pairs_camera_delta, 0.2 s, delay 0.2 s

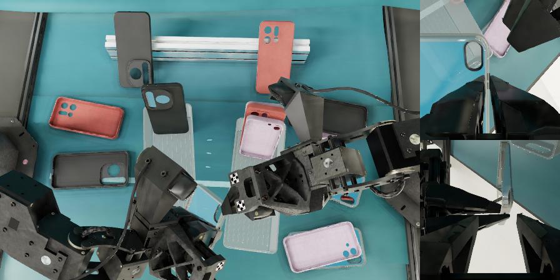R 40 87 499, -67 35 65, 71 7 70, 34. L 3 131 530, 69 6 73, 64 42 -64, 2. Camera 790, -2 -28 -96

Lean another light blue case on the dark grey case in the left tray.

R: position x=-13 y=+9 z=+15 rotation rx=-0.5 ry=-1.2 rz=-0.2 grip=+1 | L: grip=-2
